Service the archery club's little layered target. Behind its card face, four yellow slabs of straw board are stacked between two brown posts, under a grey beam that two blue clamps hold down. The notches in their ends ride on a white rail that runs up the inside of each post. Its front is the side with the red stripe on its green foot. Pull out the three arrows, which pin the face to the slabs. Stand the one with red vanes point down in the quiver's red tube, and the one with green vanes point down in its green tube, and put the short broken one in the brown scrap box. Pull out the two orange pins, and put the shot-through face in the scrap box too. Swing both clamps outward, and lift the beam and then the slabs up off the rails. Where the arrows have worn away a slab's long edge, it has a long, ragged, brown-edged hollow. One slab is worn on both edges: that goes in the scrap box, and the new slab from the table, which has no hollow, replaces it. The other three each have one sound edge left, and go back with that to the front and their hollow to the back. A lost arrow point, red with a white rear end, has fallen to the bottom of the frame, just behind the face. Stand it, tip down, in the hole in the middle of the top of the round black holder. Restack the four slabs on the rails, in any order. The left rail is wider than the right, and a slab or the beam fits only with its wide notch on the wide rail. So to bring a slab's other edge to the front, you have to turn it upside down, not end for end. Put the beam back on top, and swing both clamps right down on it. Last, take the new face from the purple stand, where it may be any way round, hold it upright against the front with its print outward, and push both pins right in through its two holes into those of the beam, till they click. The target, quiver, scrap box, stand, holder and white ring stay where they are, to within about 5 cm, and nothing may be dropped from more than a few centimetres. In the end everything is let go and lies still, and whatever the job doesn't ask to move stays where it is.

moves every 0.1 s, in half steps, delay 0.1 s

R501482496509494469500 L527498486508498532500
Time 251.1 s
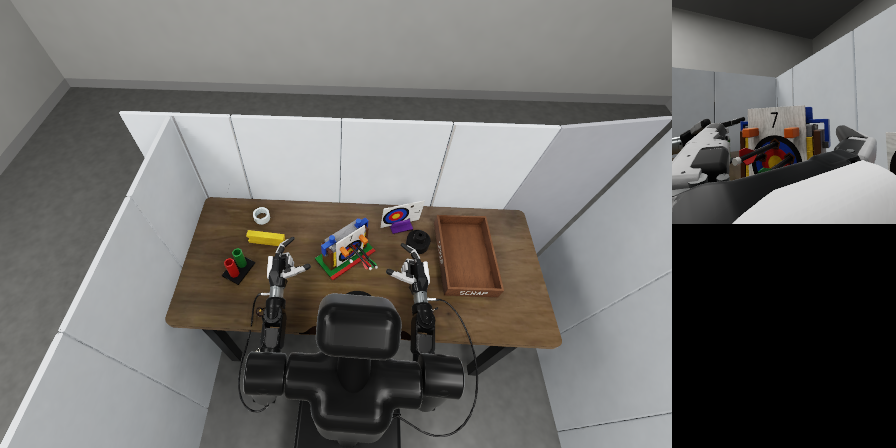C555 R551775407420462545548503588105e566801301 L464770410580458543450494586105e443798304

R502460494520488439500 L550496473514496565500
R505448494532486428494 L569486463519498575491
R505440497541488427495 L571484460519498575491
R500452500544488430488 L578486460518498573482
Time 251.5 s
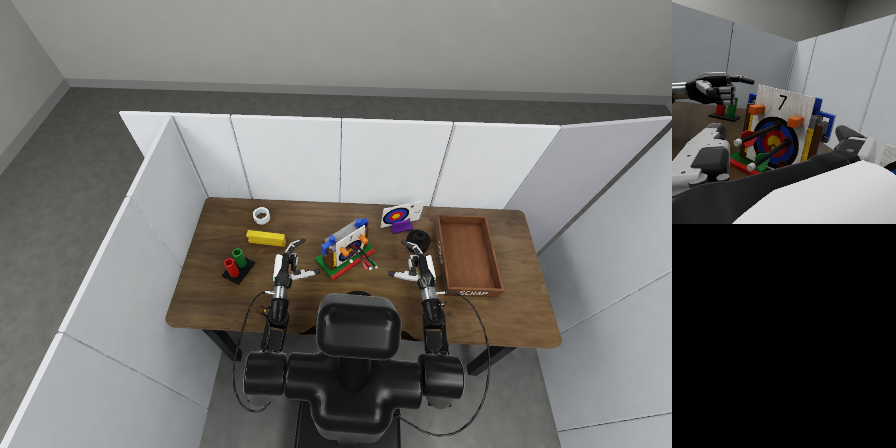C555 R551771406408490538539475588103e579799303 L475770406590492543457464583100e440798303

R500458503545488434490 L584484460519498575485
R502462507549488436488 L587484462519500575480
R504470511550490438492 L591482463518502573487e524504527
R504472514555490441488 L593484470518502573482e548508533
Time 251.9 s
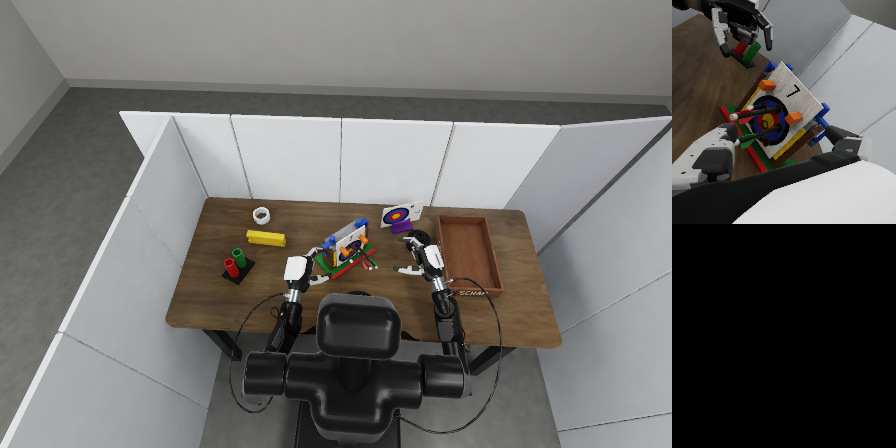C555 R551764406409523533511435575084e594792311 L490770399579537548484436575071e437797305

R506472518555488444491 L594486476517500568486
R507476523554486446489e648362571 L592490484517502568481
R506482525555484441492e650328585 L591494489518504571486e571500552
R507492526554480436489 L584500498516502572485e582498545
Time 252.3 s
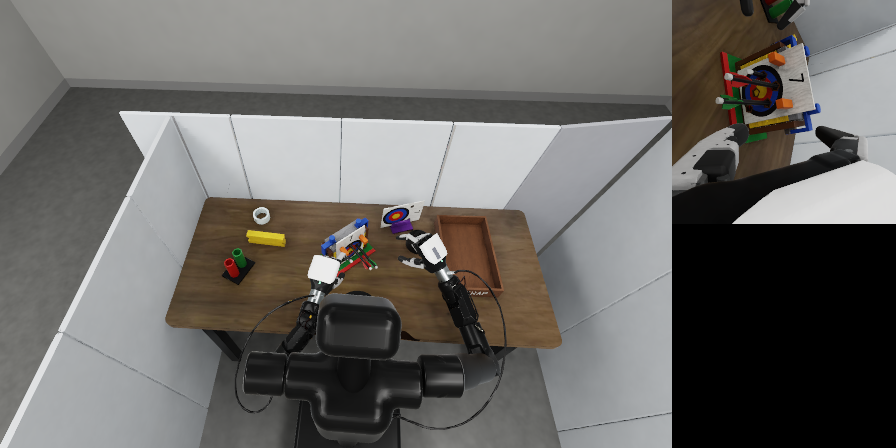C555 R551760409419542540478413545064e610777321 L505770396547567557521429567040e446797314

R508492532554478436492 L579506504515502571490
R507488539552478439489 L565514519515500574500
R505484542550478441492 L556520527518502576500e536476570
R504484547549478442491 L538528539518502576500
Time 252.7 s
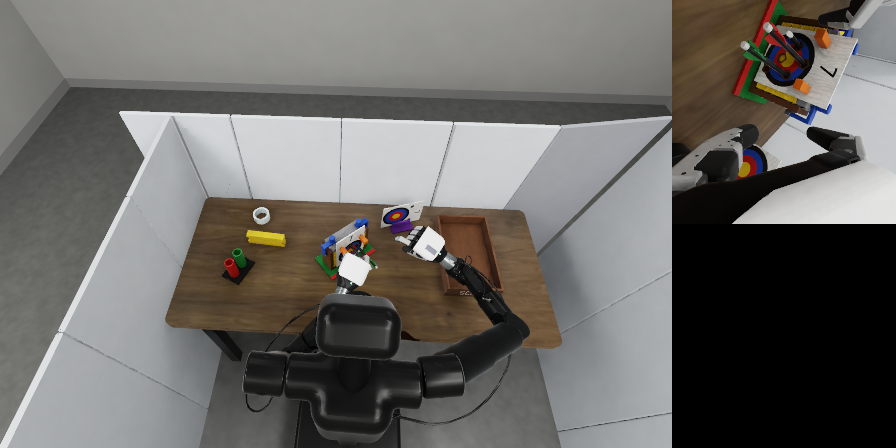C555 R552762414435558549437423507045e622752337 L517773399507575565556443560027e457795324

R505484551548476441494 L522534546517500575500
R506484556543476440500e473408576 L507530542511498550500
R504482559542478439500 L504522534507500523500
R498484563538478433500 L495518529504500508500e479486526
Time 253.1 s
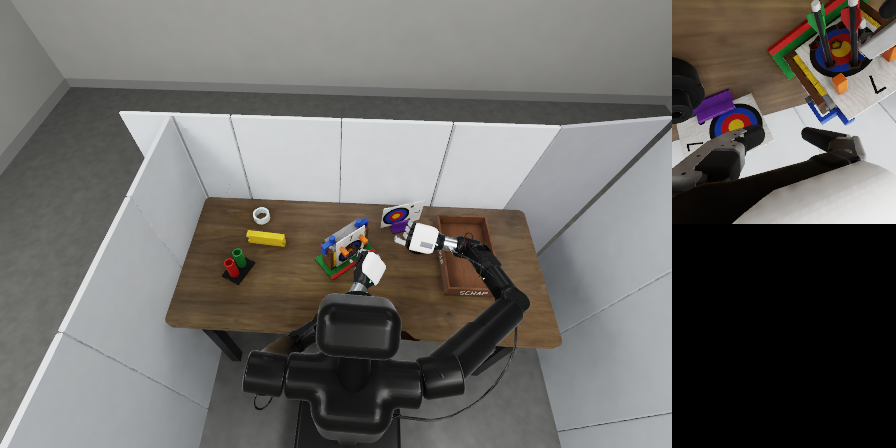C555 R555764424457567560410467472035e618735352 L521779407477565572575465556027e459791336

R495486563534480432500 L490520525e476488524
R494488565530484431500 L489510517
R494490565524486429500e431398560 L495504506
R490486541514492457500e450424540
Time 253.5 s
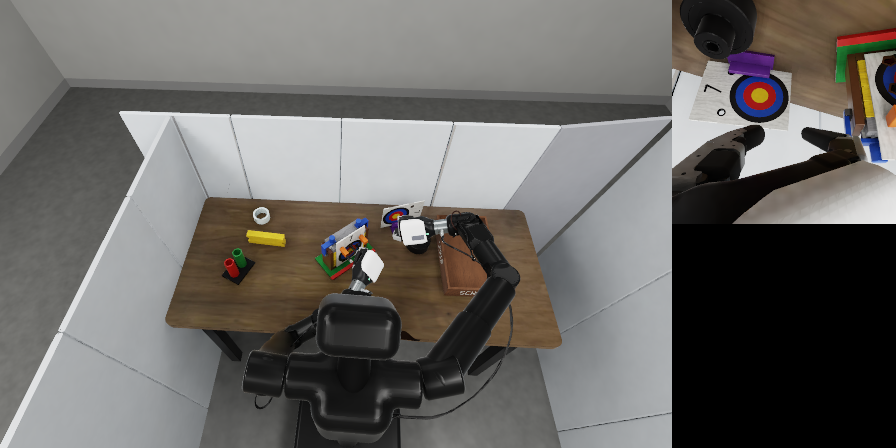C555 R556766434479570569409512460035e611723362 L519782410475565572576466556027e456790338

R494482521509496482500
R497486507
R503496503
R503496503
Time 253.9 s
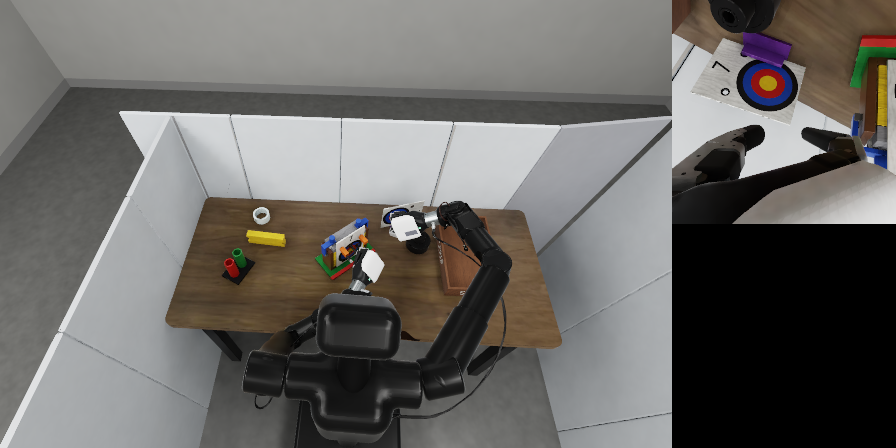C555 R554764438485568572413526457035e605715366 L520782410475564573576466556026e456789338

R503496503
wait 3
L497504510
L494510521
L491512521
L493508518
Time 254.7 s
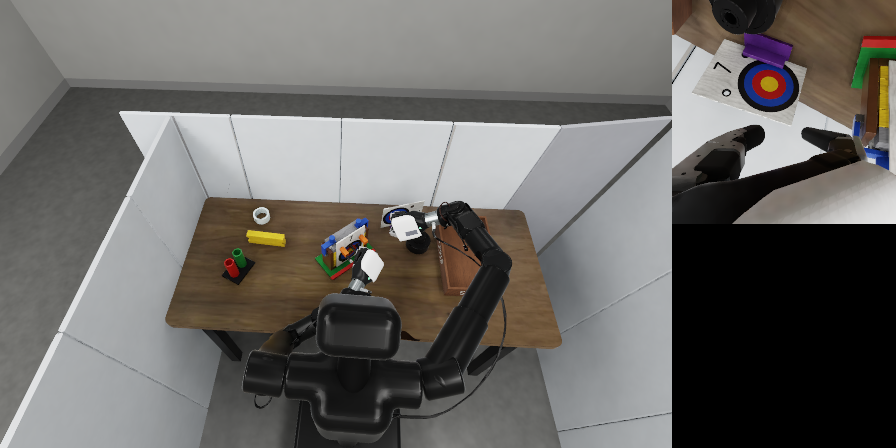C555 R554764438486568572413526458035e605715366 L519783411476564573576466555026e456789339

L497504510
L499500504
L499498502500500500476
L499498502500500500476
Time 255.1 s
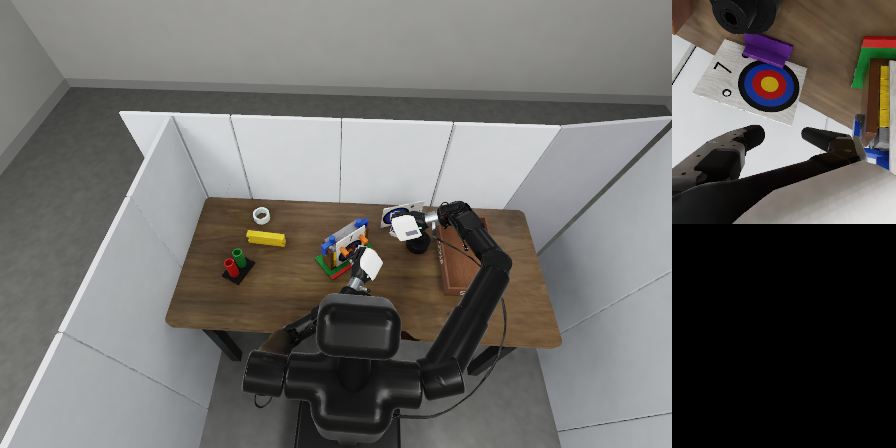C555 R554764438486568572413526458035e605715366 L519784413476564572576466556018e455789339

hold
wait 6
L518502478
L532504457
L545502444
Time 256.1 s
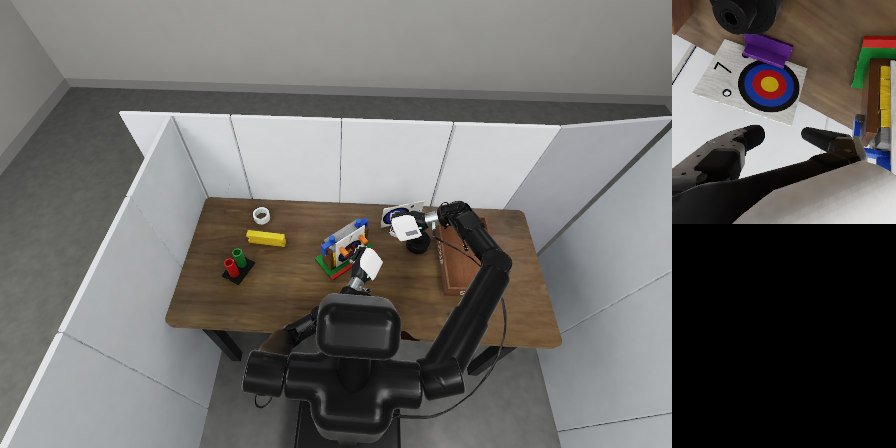C555 R554764438486568572413526458035e605715366 L519784412474564573576466556009e456789339

Re493478502 L550502441
Re492474504 L553500437
R506500502 L557500433497502497496
L572466430484518479496e539498496
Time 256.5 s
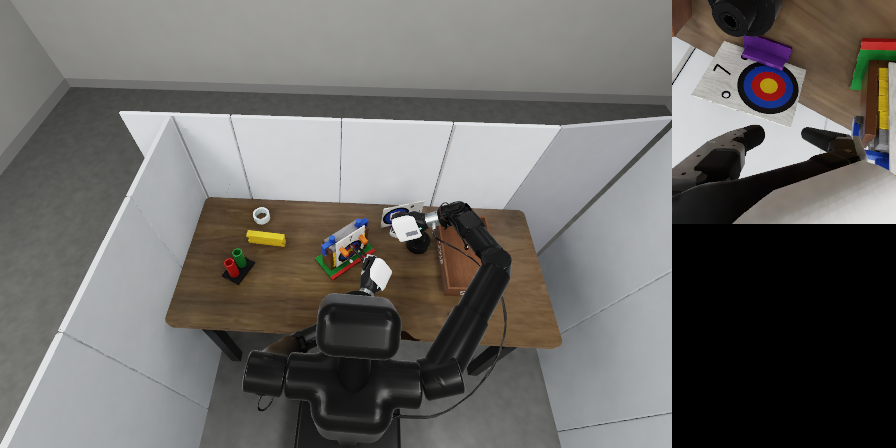C555 R555765437486569571413526457035e605712366 L527783402474563573575466556008e463791335

L583432428475532462496e537488517
R461518469510492498500e508474491 L528382446472536449496
R425534437522484492500e518474484 L474362459466536444496
R408548403520478488500 L409364486469524449496
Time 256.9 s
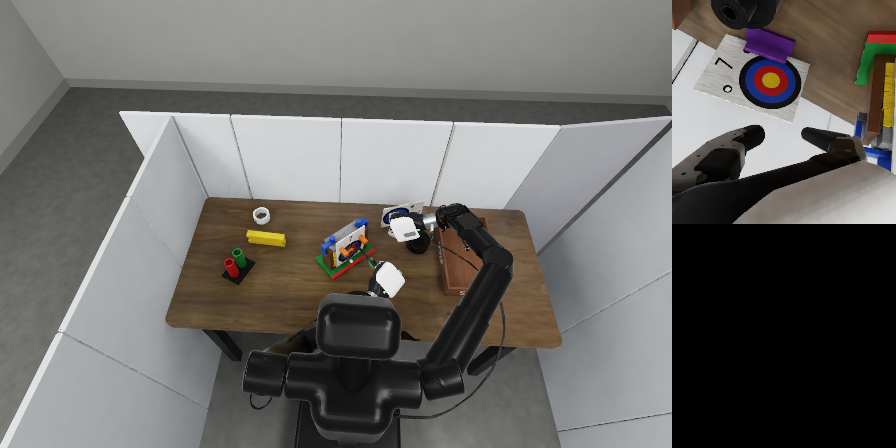C555 R552765437487563576414531460035e606711366 L538772387509582556578459548008e466789337

R406548394518478491500 L375378505470516458496
R404546392518478494495 L358398517469508465496
R408548395516478493495 L349408525469502468496e350434556
R405556395518478491500 L345424529470498471496e332436527
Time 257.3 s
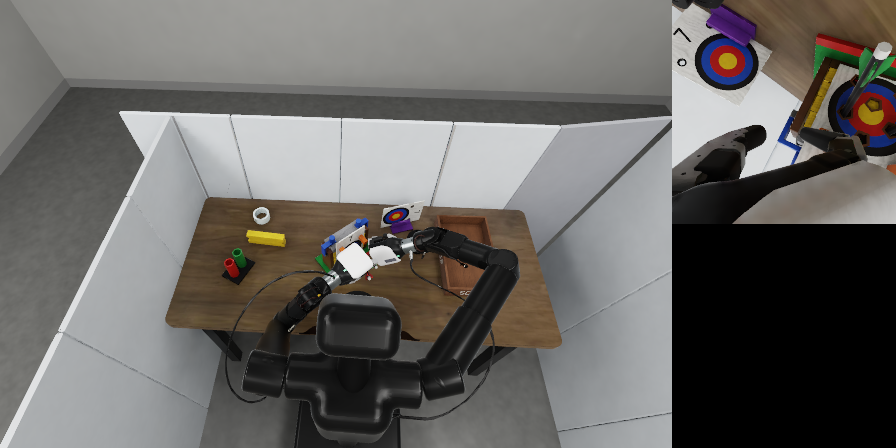C555 R534772421482550585423546456031e607710364 L518752384541587526573451548008e449782348

R401558400519476489500 L337434536472492475496
R402562437522472489500 L337446536470490476496
R412566475524472486500 L337456536468488476496e355448447
R446554503513486490500 L335468536468484479496e360446431
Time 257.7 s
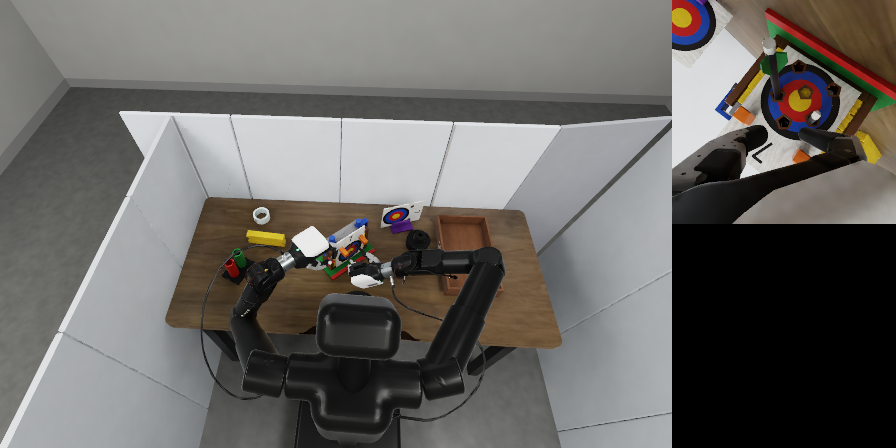C555 R516781408470534589435561455030e600715369 L491739387558581505565450558008e421771349

R474538510499494494500 L331480538467480484496
R489526514e474502513 L336488535466478485496
R495520519 L340492533467478484496e411444426
R497516507 L342498530467476486496e413438423
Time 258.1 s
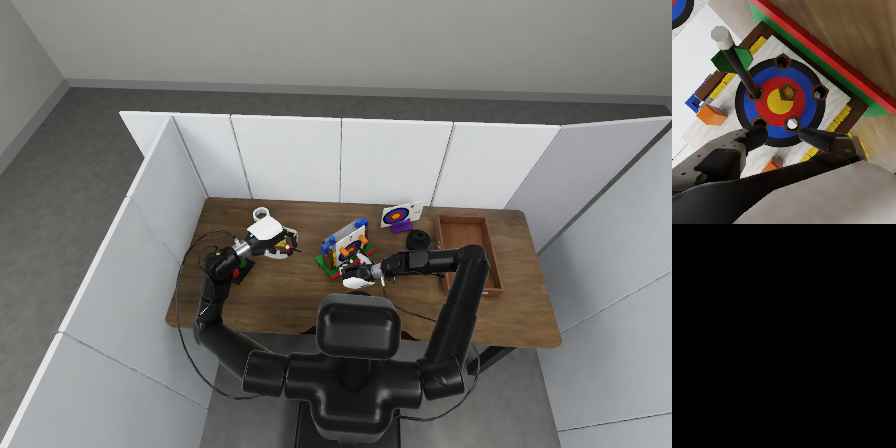C555 R511786412467531589439565455030e593719373 L461734392569572493553457573008e400762337

R497510497 L334508534468470492496
R498506493 L341518531468466492496
R499506492 L347524531469464491496e451442443
R499508492 L352538530471460495496e456440444
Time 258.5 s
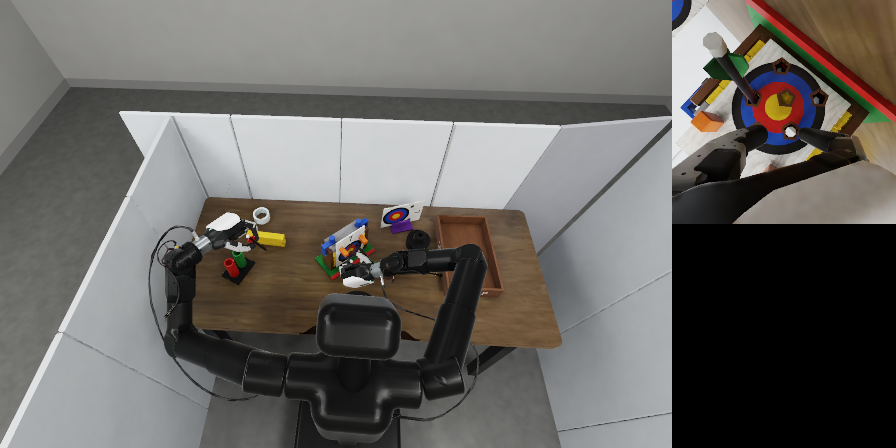C555 R510787413467531589439565455030e592720374 L431734398576565492535470589008e388752326

R499508492 L348552532469454503496
R499506494 L368574530471452507496
R500502497 L387588529474450507496
L436584515483470505496
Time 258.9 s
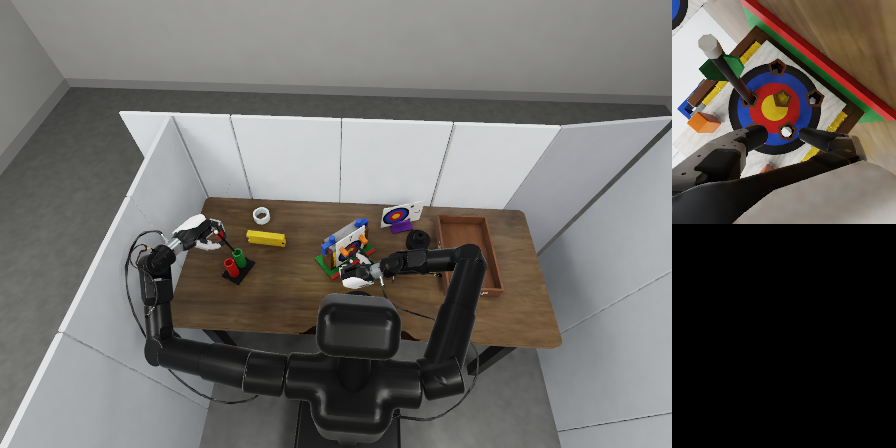C555 R510788412467532589439565454030e591720374 L404744405575566505505486599008e382744318

L476574504492488501496e501516483
L498546499e502512488
L503526497
L503512497
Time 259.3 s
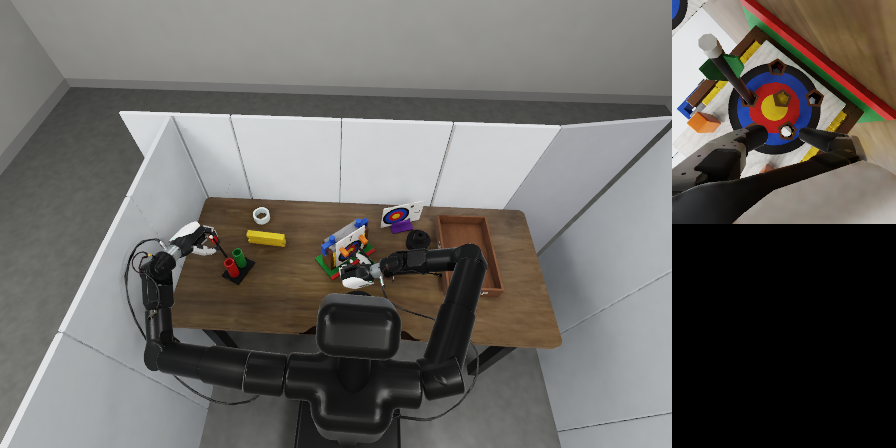C555 R510788412467533589439565454030e591720374 L398754407573567509495492600008e382746316

L503506500
L503506500
L501506498
L501506498
L500504500
hold
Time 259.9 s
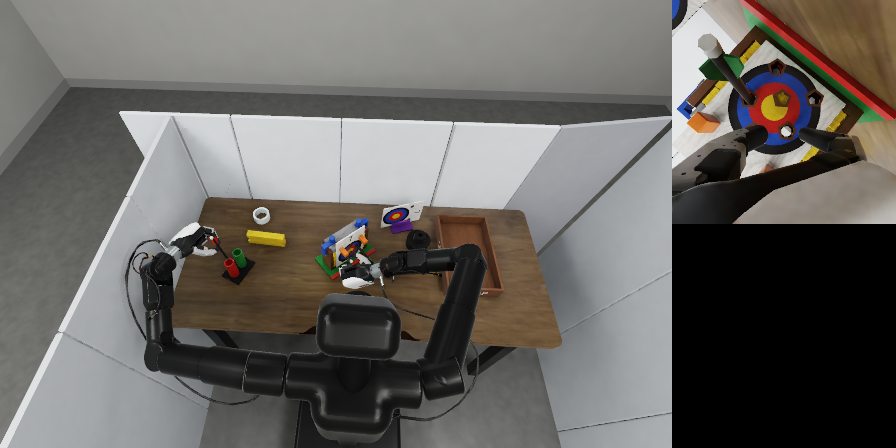C555 R510788412467533589439564454030e591720374 L398755406574567509495492600008e382746315

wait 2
R494502508 L503512500503500500496
R486502517500500503500 L503526500
R485502519 L503546500501500498496
R489506517 L500556500
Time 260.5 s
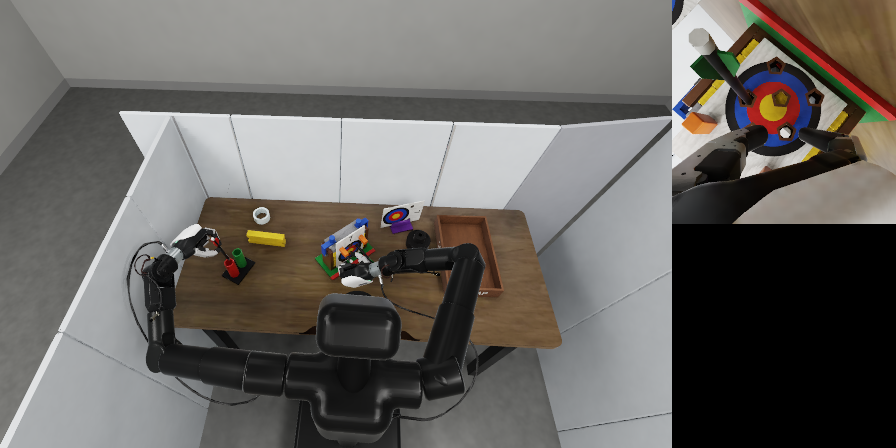C555 R509788414467532589439564454030e590720375 L399758407574567510495490599008e383748315

R495506509 L500568500
R499504504 L500574500
R502504501498500499474 L502574501
R501504498498500499474 L503572500
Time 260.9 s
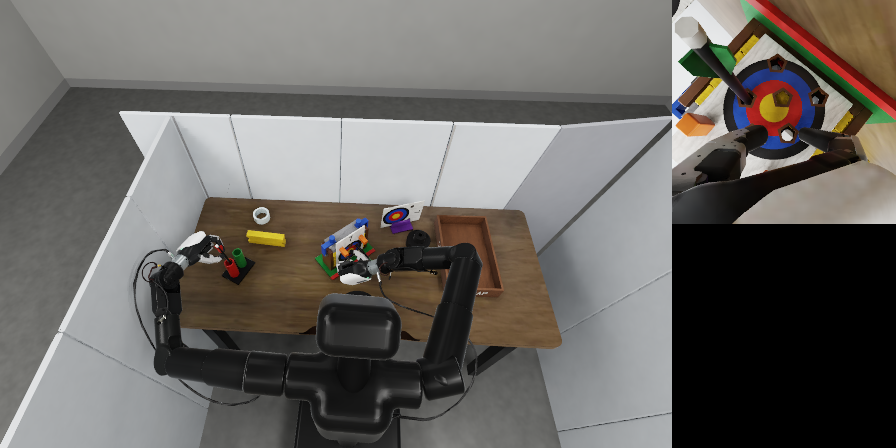C555 R508789416467532589439565454019e589720375 L399770407574567510495490599008e386754314

R501502498 L503544500500500497523
L500518500498500499523
L499504502500500500512
hold
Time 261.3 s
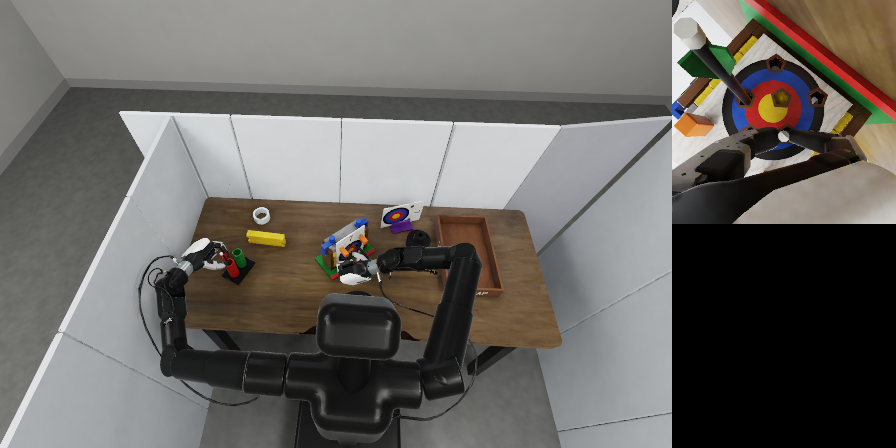C555 R508789416467532589439564454008e588720375 L399778407574566510495491599019e388758314

hold
hold
hold
hold
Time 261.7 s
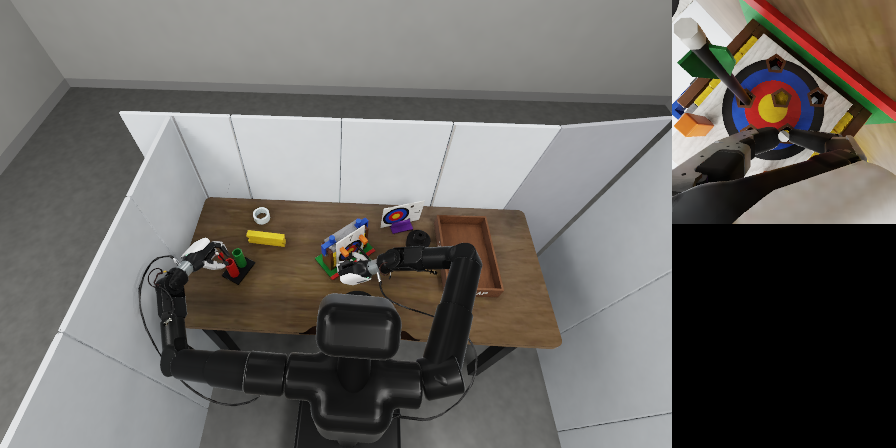C555 R508789416467532589439564454008e589720375 L399778407574566510495491599019e388758314

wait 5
R517500483 L490486500502500501521
R533502465 L481472498502500501521
R537502450 L460444499508502506511
R539502452 L445418502517502511505
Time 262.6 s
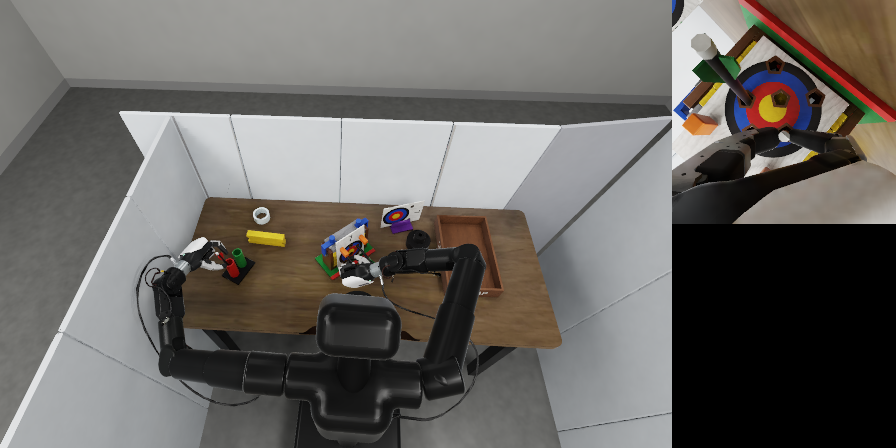C555 R511789412466533588439564453008e592720374 L397776406574567510496490599036e387757314

R541500446 L501410506536504529500
R545498444 L565414506552506544500
R550468425496512499498 L630442494549512545496
R554438410491520498498 L655476483537510540500
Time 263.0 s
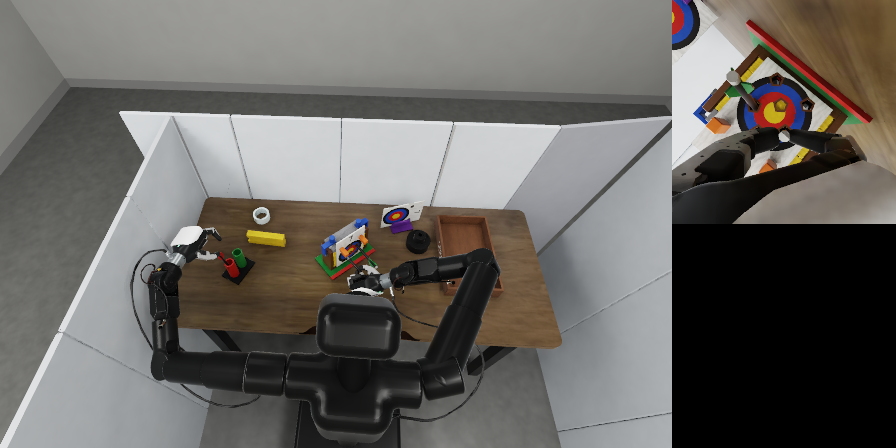C555 R519789401468534589439564454008e601718369 L399758409556577529503463593037e385755311

R566414409487522500498 L664496478531508535500
R580402423489524501498 L670498477529510531500
R599406447493524499498e574392408 L672504477525512530500
R611412458491524498498e576392384 L672508477522510530500
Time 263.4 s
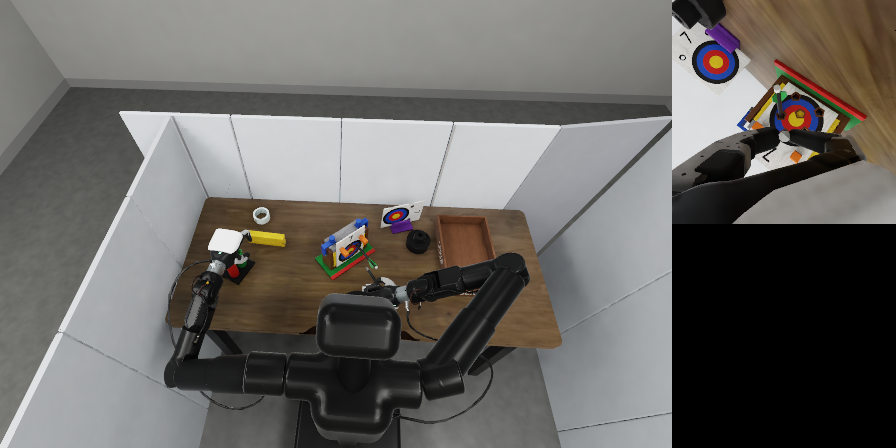C555 R534776384484545588432560457008e614706357 L426758407533583545518448583037e392765309

R626424478493526497498 L676512480520512529495e589582562
R633430491494528498498 L678516479519514528495e617594568
R643448507491530498498 L679520482517512524500
R646456520494530498498 L682522482514514524500
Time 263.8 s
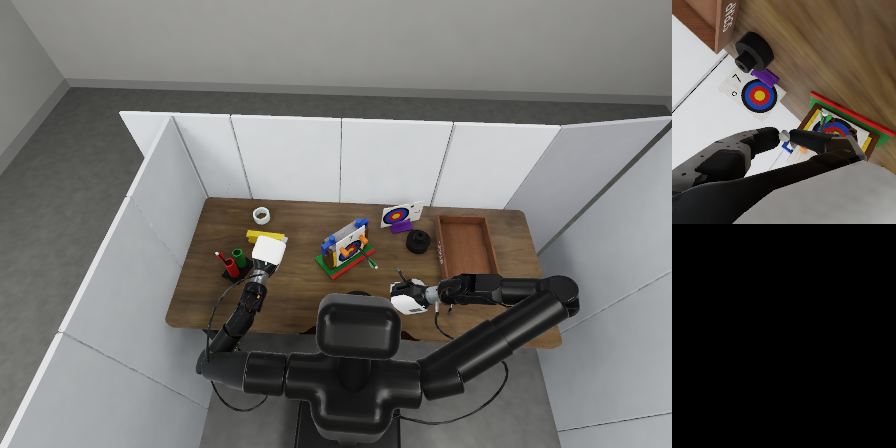C555 R557764378499554584428558462008e627692333 L454761404511581558533442575035e408779319

R649472538494532498498 L680528483511514527495
R647484544491530498498e515496430 L678532487510514529495e666562521
R644506554491530495498e504496473 L675538490509514528500e661550507
R642518560491530495498 L669546495504512527500
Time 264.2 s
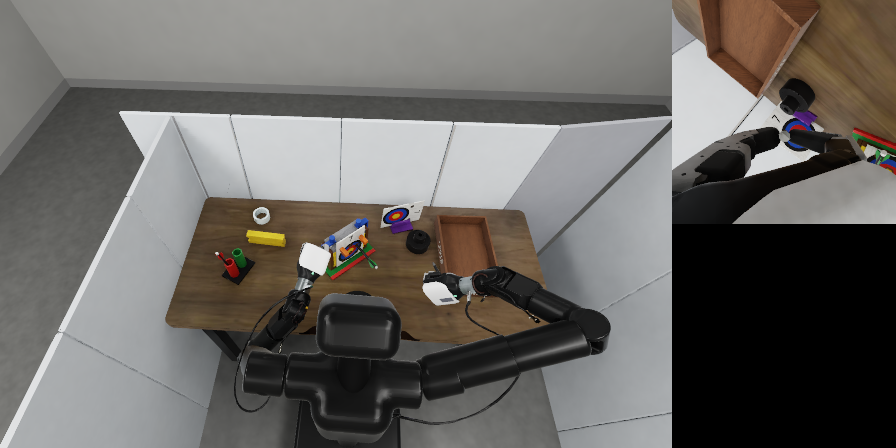C555 R585761383515561578422556471008e633690316 L485765403495574567550444566029e435791327

R629538566490528497498 L662552502505512529500
R620556571488528496498 L659552510505512532500
R603582573485528496498 L644566529501514537500
R588598573485528496498 L629574547500516541500
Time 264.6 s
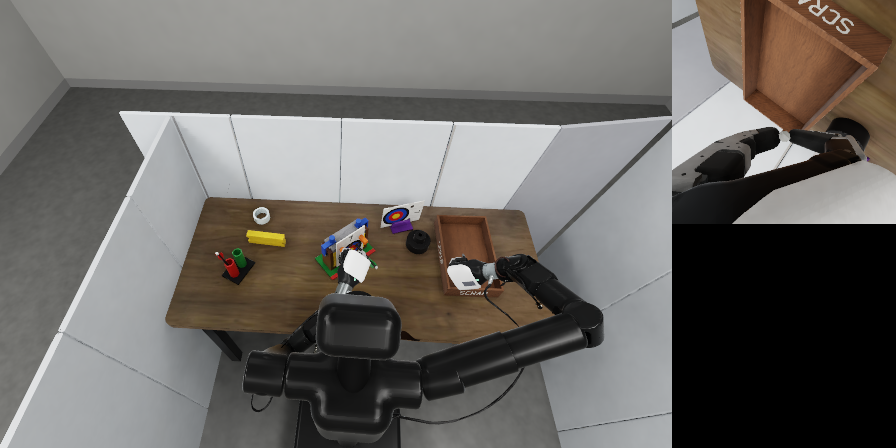C555 R612769398533566568419556485008e631693324 L517777406482568571567456560029e457793330

R561612567484526495498 L573558546501510531500
R542622559484524495498e459564611 L527538540500504516500e500478544
R521602538489512494498 L499522533e484484533
R510580516494504495498 L488516531
